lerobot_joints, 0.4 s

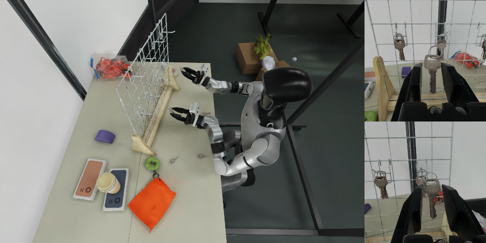R joints -1 -43 -2 -20 40 -8 -27, 342 -274 232, 92 -21 33, -21 -98 -3, 24. L joints -44 15 -47 -18 -30 23 57, 364 -32 219, 97 -18 16, -17 -98 -2, 24. Camera 276 420 885, 6 -52 -85, -99 -11 0
{"right_j1.pos": -1.2, "right_j2.pos": -42.5, "right_j3.pos": -2.0, "right_j4.pos": -19.8, "right_j5.pos": 39.7, "right_j6.pos": -8.1, "right_j7.pos": -26.9, "right_grip.pos": 29, "left_j1.pos": -43.9, "left_j2.pos": 14.6, "left_j3.pos": -46.8, "left_j4.pos": -18.2, "left_j5.pos": -29.8, "left_j6.pos": 22.9, "left_j7.pos": 57.3, "left_grip.pos": 29}

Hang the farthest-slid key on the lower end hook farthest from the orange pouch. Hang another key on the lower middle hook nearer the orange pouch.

{"right_j1.pos": -4.5, "right_j2.pos": -43.3, "right_j3.pos": -1.8, "right_j4.pos": -17.3, "right_j5.pos": 38.2, "right_j6.pos": -11.4, "right_j7.pos": -22.8, "right_grip.pos": 23, "left_j1.pos": -52.4, "left_j2.pos": 5.9, "left_j3.pos": -48.5, "left_j4.pos": -2.1, "left_j5.pos": -21.4, "left_j6.pos": 12.3, "left_j7.pos": 56.2, "left_grip.pos": 24}
